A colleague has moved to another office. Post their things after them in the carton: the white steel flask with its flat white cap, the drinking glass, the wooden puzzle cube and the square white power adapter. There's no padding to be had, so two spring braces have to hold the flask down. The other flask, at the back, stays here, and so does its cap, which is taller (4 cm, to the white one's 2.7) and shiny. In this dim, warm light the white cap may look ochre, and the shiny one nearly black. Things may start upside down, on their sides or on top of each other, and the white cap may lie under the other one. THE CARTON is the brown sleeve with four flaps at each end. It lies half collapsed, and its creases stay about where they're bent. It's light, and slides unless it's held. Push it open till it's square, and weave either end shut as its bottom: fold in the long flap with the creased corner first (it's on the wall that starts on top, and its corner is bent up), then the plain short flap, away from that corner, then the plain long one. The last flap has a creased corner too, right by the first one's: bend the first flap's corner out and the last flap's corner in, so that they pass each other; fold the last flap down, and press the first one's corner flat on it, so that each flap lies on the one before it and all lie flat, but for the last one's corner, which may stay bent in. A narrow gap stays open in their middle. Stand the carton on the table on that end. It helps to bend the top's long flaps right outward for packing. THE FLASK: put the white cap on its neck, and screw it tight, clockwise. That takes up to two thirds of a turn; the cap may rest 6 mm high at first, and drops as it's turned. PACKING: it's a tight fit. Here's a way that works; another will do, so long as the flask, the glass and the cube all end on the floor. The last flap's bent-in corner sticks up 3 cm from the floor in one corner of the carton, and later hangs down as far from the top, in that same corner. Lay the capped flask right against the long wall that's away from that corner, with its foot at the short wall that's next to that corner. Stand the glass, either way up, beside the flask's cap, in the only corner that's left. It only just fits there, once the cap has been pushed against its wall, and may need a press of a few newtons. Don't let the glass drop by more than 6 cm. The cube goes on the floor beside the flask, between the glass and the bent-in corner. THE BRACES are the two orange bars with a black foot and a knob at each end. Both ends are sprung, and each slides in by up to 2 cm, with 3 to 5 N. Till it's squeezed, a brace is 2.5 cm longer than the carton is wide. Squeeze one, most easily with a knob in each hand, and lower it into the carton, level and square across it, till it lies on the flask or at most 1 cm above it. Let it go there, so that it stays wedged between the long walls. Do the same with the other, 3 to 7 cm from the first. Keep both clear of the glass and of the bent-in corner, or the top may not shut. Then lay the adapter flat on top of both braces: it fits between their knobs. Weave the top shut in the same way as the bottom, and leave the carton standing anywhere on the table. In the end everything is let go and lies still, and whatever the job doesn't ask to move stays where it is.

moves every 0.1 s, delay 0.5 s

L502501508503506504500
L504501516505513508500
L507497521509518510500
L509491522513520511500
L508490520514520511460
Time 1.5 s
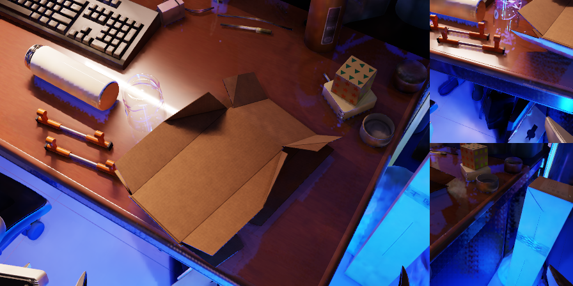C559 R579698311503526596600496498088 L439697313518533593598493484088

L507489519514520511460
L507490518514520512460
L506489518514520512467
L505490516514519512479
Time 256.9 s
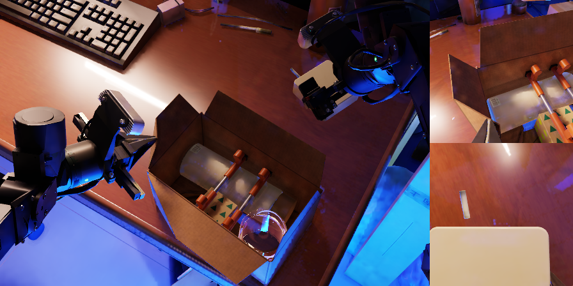C559 R541676377468586540580502560078 L477677356572541556561501421000

R484487483500500500490 L499506502
R483491479 L498504501
R476489472 L498504501
R482490481 L498504501
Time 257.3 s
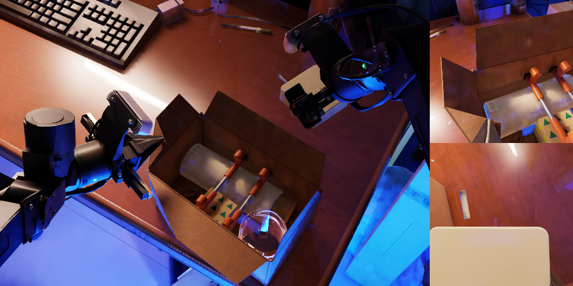C559 R534670370468586539579502561078 L479678357572541556561501421000

R483495485501499500490 L496498496
R481501484500499499490 L493491491
R472503476500497499490 L492486487
R470509477500495500490 L495493479498498501500
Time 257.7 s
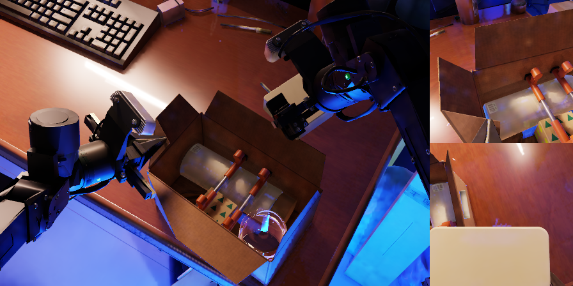C559 R527666362468587537579503562078 L480679358572541556561501421000

R474515484501494499490 L497502471496498502500
R476520489502493498490 L498507467495497502500
R478524493502491498490 L498510467495496503500
R479526496502489499490 L497514468495496503500
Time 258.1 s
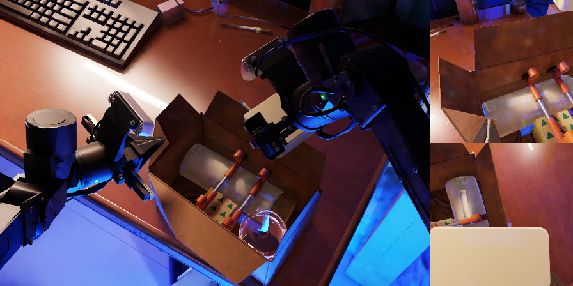C559 R519667354469589534577503564078 L479677356571541556562501421000

R481528499502489499490 L496516468495496503500
R486518501502492499490 L497512480496497502500
R491507501502496500490 L497513480497497503500
R496498502502499501490 L498518473496496504500
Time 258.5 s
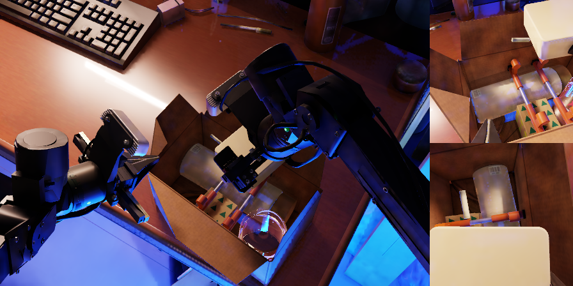C559 R509675346469591528571503571078 L478676345570544557563500422000

R498497503 L499518470496496504500
R498497502 L500520471495495504500
R498497502 L502521472496494504500
R498498502 L503520473496494504500
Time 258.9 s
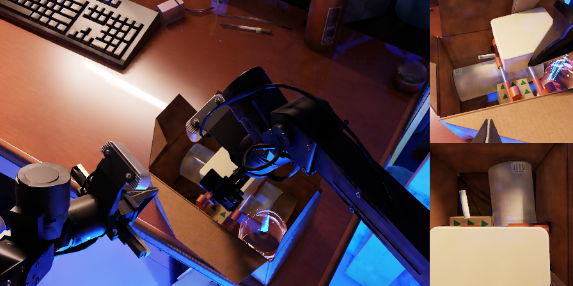C559 R504684345468592524563501578078 L478680335567548557565499424000

R498497502 L500513484497495503500
R498497502 L501511489497496502500
R498497502 L503511489497496502500
R498497502 L504511488498496502500
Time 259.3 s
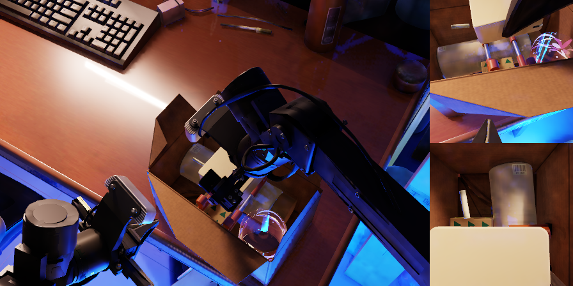C559 R504684345468592524563501578078 L479685324563553557567500426000

R498497502 L502509491498496502500
R498497502 L501508494499496502500
R498497502 L501507495499497502500
R499498501 L500506496499497502500
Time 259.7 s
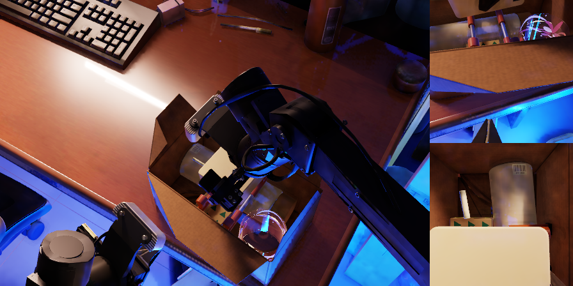C559 R504684345468592524563501578078 L480690317559556558570500428000

R499498501 L501505496499497501500
L500506495499497502500
L499506496499497502500
L498504499500497501500
